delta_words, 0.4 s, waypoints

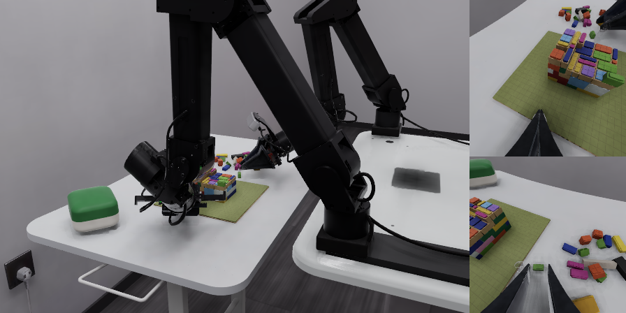R 27 377 987, -86 50 -4, -4 -1 100, 23. L -104 394 796, 0 56 83, 100 -1 1, 0. Camera 409, 0 34 94, 100 0 0

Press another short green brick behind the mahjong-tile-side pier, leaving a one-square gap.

R left 5 up 13 away 6 tipaway 5 ccw 32 tipright 12 close 1 L right 0
